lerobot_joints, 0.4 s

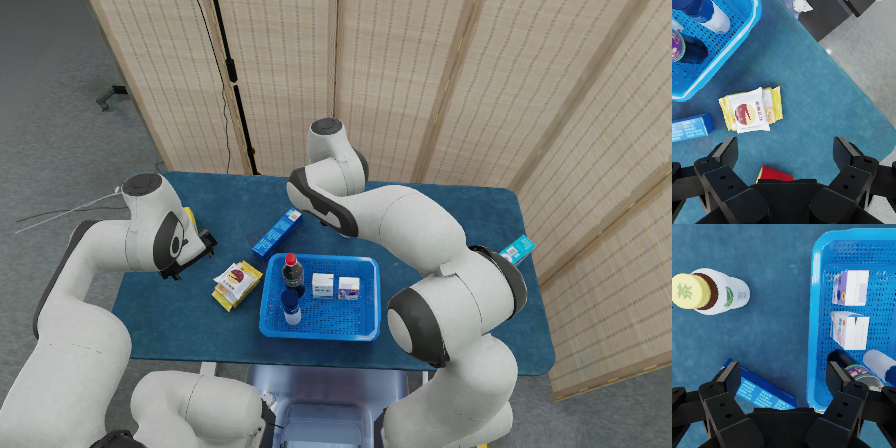R joints 14 9 14 -109 -3 119 74, 532 26 281, 1 0 -100, -100 -1 -1, 75. L joints -5 -42 19 -152 13 111 94, 320 346 314, 0 -1 -100, -71 70 0, 85. Camera -109 -13 1206, 54 1 -84, 5 -100 2
{"right_j1.pos": 13.8, "right_j2.pos": 9.4, "right_j3.pos": 14.3, "right_j4.pos": -109.1, "right_j5.pos": -2.8, "right_j6.pos": 118.6, "right_j7.pos": 73.8, "right_grip.pos": 88, "left_j1.pos": -4.6, "left_j2.pos": -42.1, "left_j3.pos": 19.0, "left_j4.pos": -152.3, "left_j5.pos": 13.3, "left_j6.pos": 111.1, "left_j7.pos": 94.1, "left_grip.pos": 100}

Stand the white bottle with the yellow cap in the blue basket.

{"right_j1.pos": 10.1, "right_j2.pos": 20.9, "right_j3.pos": 10.9, "right_j4.pos": -96.3, "right_j5.pos": -4.3, "right_j6.pos": 116.9, "right_j7.pos": 66.6, "right_grip.pos": 88, "left_j1.pos": -4.6, "left_j2.pos": -42.1, "left_j3.pos": 19.0, "left_j4.pos": -152.3, "left_j5.pos": 13.3, "left_j6.pos": 111.1, "left_j7.pos": 94.1, "left_grip.pos": 100}
